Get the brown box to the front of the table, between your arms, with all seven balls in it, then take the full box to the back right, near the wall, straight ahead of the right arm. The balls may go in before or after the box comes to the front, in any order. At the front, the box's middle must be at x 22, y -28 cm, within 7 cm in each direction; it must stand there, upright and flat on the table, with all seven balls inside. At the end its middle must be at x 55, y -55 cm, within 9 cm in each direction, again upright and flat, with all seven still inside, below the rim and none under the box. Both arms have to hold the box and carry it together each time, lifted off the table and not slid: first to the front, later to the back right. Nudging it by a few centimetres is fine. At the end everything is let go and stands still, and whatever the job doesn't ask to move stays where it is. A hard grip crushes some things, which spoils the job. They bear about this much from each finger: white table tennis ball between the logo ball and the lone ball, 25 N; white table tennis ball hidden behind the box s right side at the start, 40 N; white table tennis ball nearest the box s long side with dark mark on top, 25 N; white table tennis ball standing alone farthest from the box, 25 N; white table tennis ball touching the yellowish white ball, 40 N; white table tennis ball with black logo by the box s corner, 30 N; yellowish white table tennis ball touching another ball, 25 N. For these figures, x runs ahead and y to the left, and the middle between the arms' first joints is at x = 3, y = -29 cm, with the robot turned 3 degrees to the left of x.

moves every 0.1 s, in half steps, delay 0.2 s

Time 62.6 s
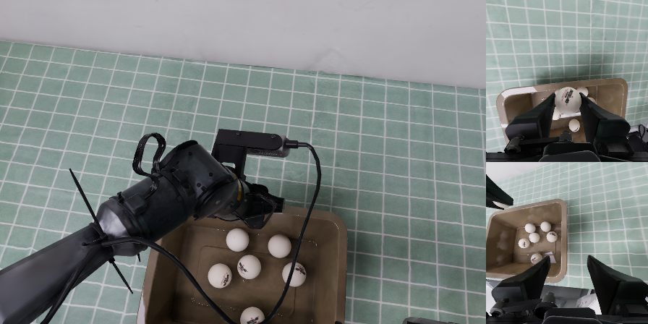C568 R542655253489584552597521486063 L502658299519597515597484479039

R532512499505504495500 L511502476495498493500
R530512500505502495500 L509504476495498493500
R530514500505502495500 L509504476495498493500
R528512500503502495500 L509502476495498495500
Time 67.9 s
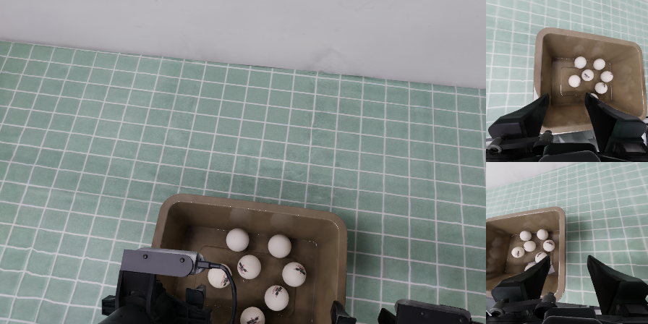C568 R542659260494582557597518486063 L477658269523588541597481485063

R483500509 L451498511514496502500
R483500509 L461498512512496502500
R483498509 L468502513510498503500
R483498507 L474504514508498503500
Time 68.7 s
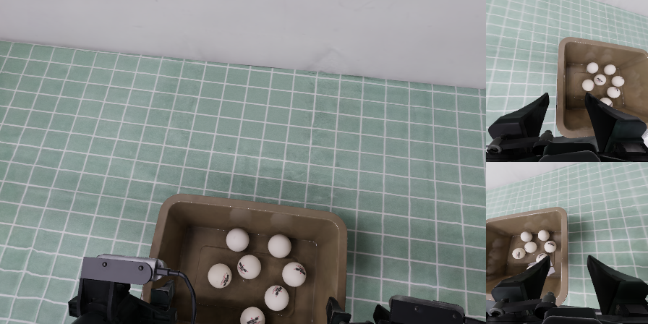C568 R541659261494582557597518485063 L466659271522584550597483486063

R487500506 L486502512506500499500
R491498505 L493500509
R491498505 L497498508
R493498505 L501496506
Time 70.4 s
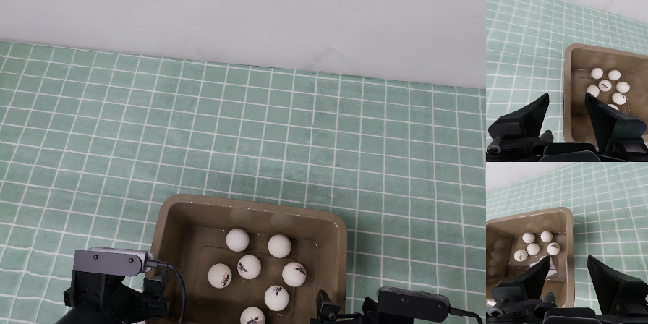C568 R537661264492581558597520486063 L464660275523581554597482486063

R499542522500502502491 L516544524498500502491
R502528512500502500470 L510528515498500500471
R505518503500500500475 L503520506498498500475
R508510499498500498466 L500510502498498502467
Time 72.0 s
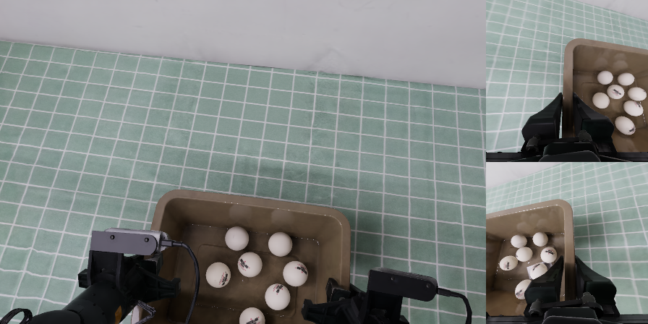C568 R536665269492583556597520485015 L466664281522582553598483486015

R504488501 L504492501
R502492502 L504494501
R500494502 L502496500
hold
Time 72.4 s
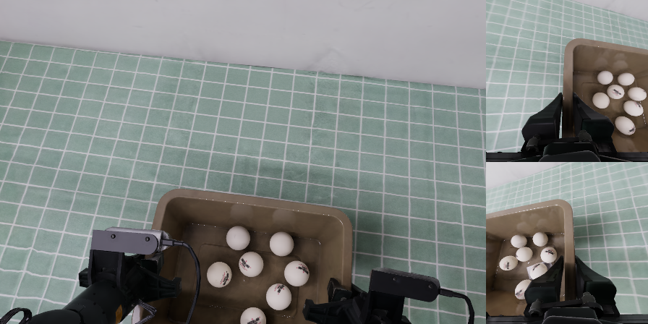C568 R537664269493582556597519484015 L467663281522582553597483486015

hold
R516494512 L518496512
R532490524 L534490523
R550490537 L552488539
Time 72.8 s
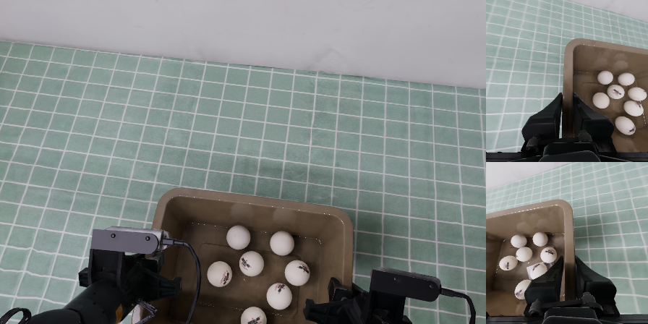C568 R537663270493582556597519485015 L467662281522582553598483486015

R559494544 L559492546
R563498547 L564496551
R565500545 L566498551
R565502547 L566500553
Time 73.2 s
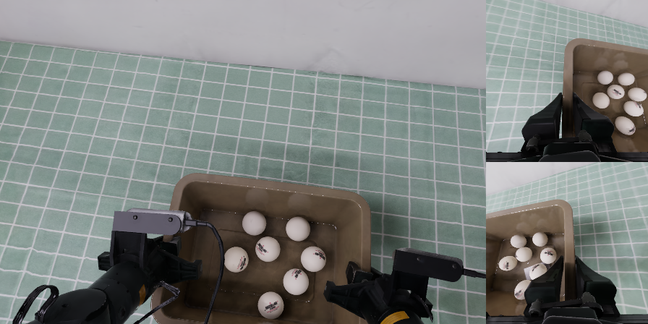C568 R545661276493582557597519485015 L475660287521582553598484486015

R564504549 L564502553
R562506550 L564504553
R560506550 L565502555
R560506552500500502500 L563502556
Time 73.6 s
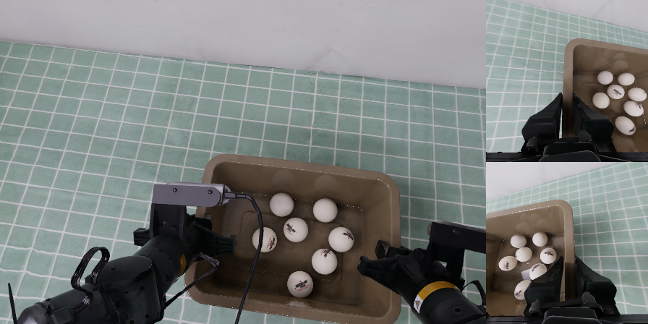C568 R557660284493583556597519484015 L487659295522582552598483486015

R558504554 L563502558
R558504554 L563502558
R560504552 L563504556
R560506550 L562506554
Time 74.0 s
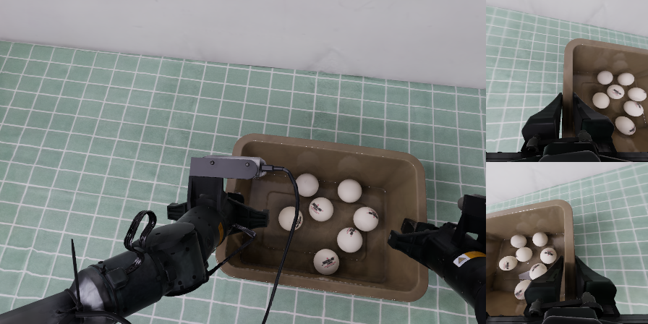C568 R568660292493582556597520484015 L498658304522582553598484485015

R560506550 L562506554498500500500
R558506548 L560506554
R558504548 L560506554
R560504548 L562506554
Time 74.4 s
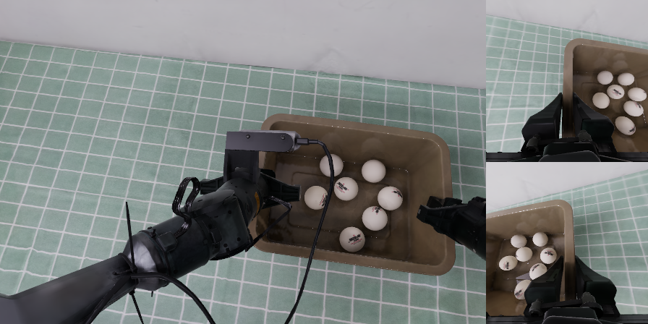C568 R579660301492582556597520484015 L509658313522582552598484485015

R560506550 L562506554
R558506550 L562506554
R556506548498500502500 L560508554
R555514547 L558516552
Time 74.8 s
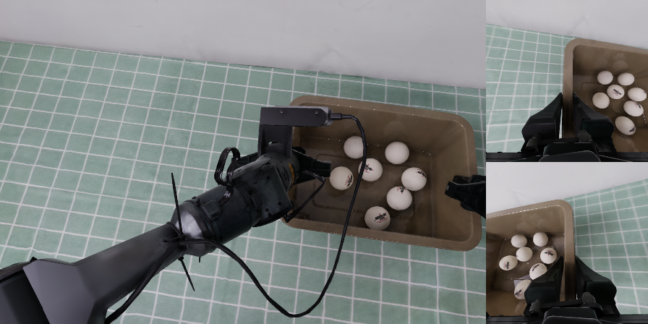C568 R591660309492582556597520484015 L521658322522582552597484484015

R553524547 L558526550
R542546538 L547548542
R529562530 L533564534
R513564518 L517566522
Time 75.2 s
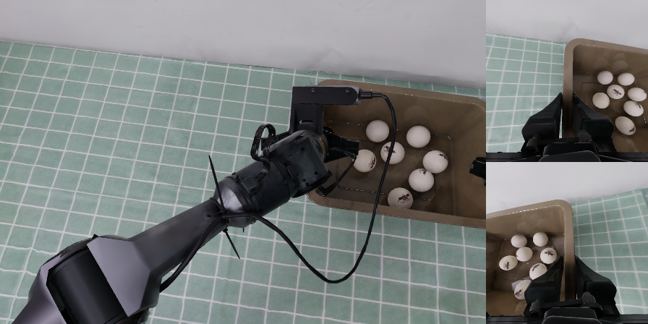C568 R601662317493582556597520483015 L532660330522583552597484484015

R503556510 L508560515
R499534506 L502540512
R496520503 L499526510
R494512501500502502514 L499516508502502500514
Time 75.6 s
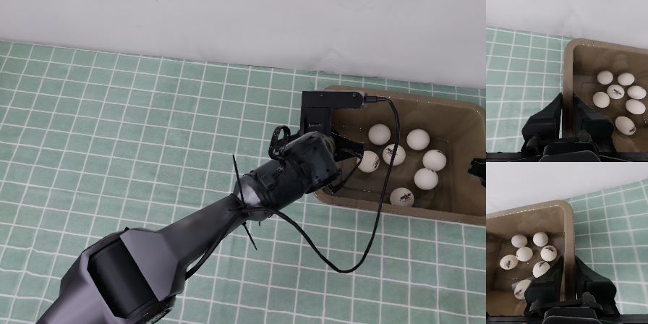C568 R605671320491583555596521484015 L535668332521584550598484485015

R494510499500502502514 L499514506502502502513
R494508499498504502531 L499510506502500500531
R495508497499506504523 L497508507502498498523
R498494488499508506514 L492494499500498498515
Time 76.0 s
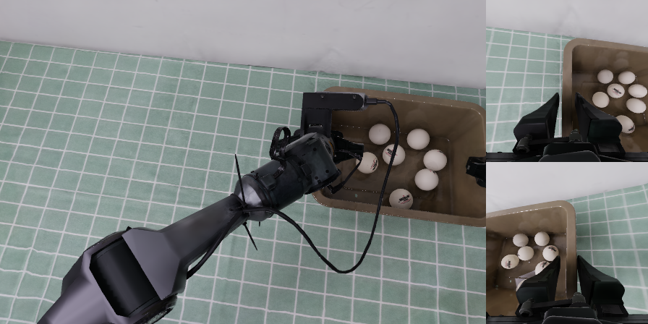C568 R604671321491582556597519487033 L535670333522583551597485483033

R503480479499508504500 L489480494500496498505
R503456463499508504508 L483452480502496498508
R505440449497508507507 L477428467501496496506
R505430437495508509511 L469416456500496498510
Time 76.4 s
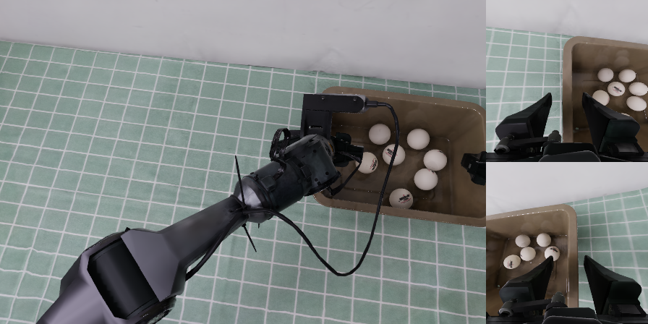C568 R604668321492581557597518487053 L535669331522584550597486482054

R504426431495508509508 L465410453500494498508
R503436437495508507508 L466424459500494498509
R504446445497506507505 L469438464498492498505
R503472463497506507500 L477468481498492500500
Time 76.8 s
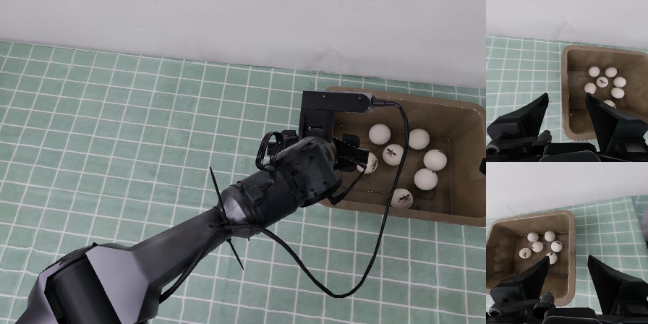C568 R605655312492582557597519487066 L533654324523583551597485480066

R501488480497506507500 L481490493498492500500
R499500492497508507500 L486504502498492500500
R499502496499508506500 L489504506498492498500
R499502496499508506500 L489504506500492498500
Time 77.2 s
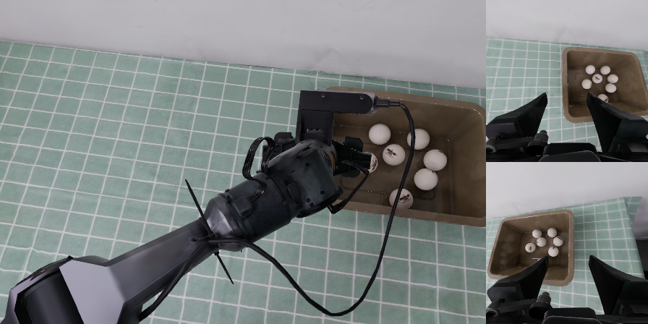C568 R606649307491582556597519488070 L531647320523583551597485480069

R500502498499508506500 L489502506500494498500
R500504498499506506500 L491502505
R500504498 L497498505
R500504498 L501496504
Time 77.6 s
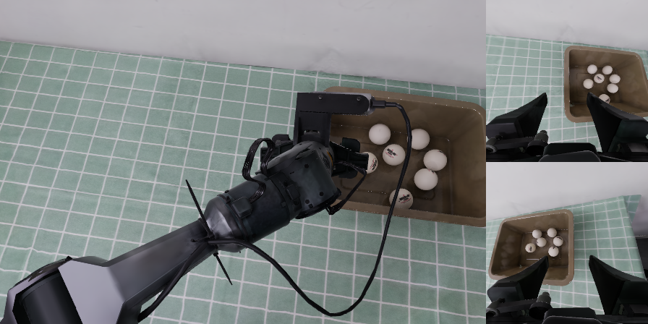C568 R606649307491582556597520486070 L530648319522583551597485482069

R500504498 L501498504
hold
hold
hold
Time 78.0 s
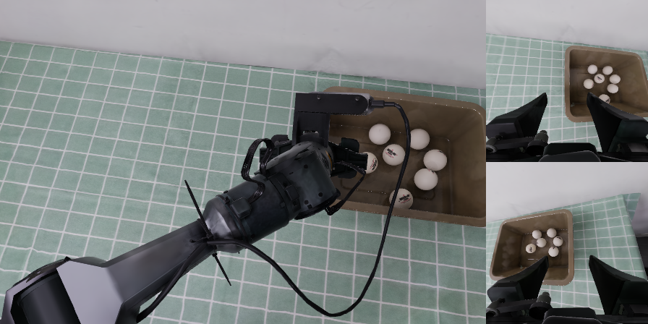C568 R606649306491582556597521484070 L529648319522583551597485483069

hold
hold
hold
hold
